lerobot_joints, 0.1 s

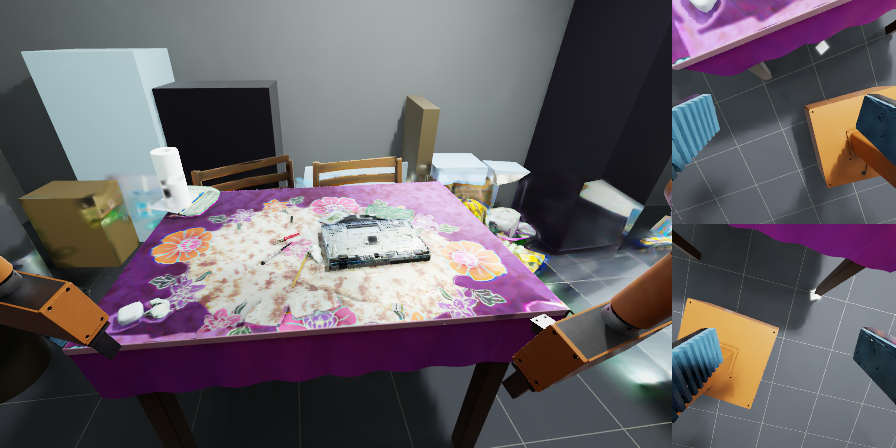R joints 58 73 -60 -121 121 33 45, 331 -296 148, 25 9 -96, 35 -94 0, 88. L joints -60 36 56 -136 -99 58 -52, 400 396 151, 25 -6 -97, -26 -97 -1, 88. Torso joints 0. Base. Head 0 32. Camera 50 1 571, 86 -1 -51, -2 -100 0
{"right_j1.pos": 57.5, "right_j2.pos": 72.7, "right_j3.pos": -59.9, "right_j4.pos": -121.3, "right_j5.pos": 120.8, "right_j6.pos": 32.9, "right_j7.pos": 44.9, "right_grip.pos": 100, "left_j1.pos": -60.2, "left_j2.pos": 36.4, "left_j3.pos": 55.6, "left_j4.pos": -136.0, "left_j5.pos": -98.9, "left_j6.pos": 58.2, "left_j7.pos": -52.3, "left_grip.pos": 100, "t1.pos": 0.1, "forward.pos": 0.0, "left.pos": 0.0, "turn_left.pos": 0.0, "pan.pos": 0.0, "tilt.pos": 31.9}

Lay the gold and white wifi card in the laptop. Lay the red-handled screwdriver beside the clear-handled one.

{"right_j1.pos": 57.5, "right_j2.pos": 72.6, "right_j3.pos": -59.9, "right_j4.pos": -121.3, "right_j5.pos": 120.8, "right_j6.pos": 32.9, "right_j7.pos": 44.9, "right_grip.pos": 100, "left_j1.pos": -60.2, "left_j2.pos": 36.4, "left_j3.pos": 55.6, "left_j4.pos": -136.0, "left_j5.pos": -98.9, "left_j6.pos": 58.2, "left_j7.pos": -52.3, "left_grip.pos": 100, "t1.pos": 0.1, "forward.pos": 9.4, "left.pos": -2.1, "turn_left.pos": 0.0, "pan.pos": 0.0, "tilt.pos": 31.9}
